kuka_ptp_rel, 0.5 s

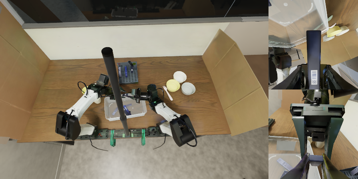R joints 23 65 24 28 -55 -31, 226 -8 218, 20 97 -13, 93 -14 33, 18. L joints -24 76 57 -38 48 -107, 236 15 202, 4 -81 -58, 93 -18 32, 39. Camera -166 -43 1007, 48 -2 -88, -4 -100 0

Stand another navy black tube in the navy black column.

R: PTP_REL {A1 -0.01, A2 0.31, A3 0.17, A4 0.24, A5 0.97, A6 0.99}
R: GRIP(8.7)
L: PTP_REL {A1 7.85, A2 -2.05, A3 2.26, A4 -13.64, A5 0.58, A6 35.64}
L: GRIP(40.0)
